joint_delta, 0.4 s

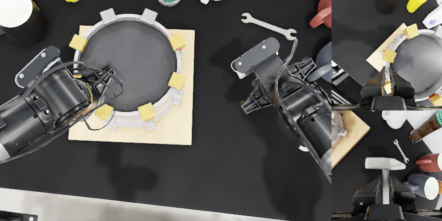R joints 21 88 -52 -21 31 -4, 349 -203 93, 51 4 -86, 58 -75 31, 15. L joints -45 87 -68 15 66 -97, 265 130 135, 25 5 -97, 73 -67 16, 9. Camera 101 -26 800, 22 2 -97, 8 -100 0

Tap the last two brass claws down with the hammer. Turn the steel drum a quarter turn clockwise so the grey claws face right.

R513428539322287369485 L500500500500500500491
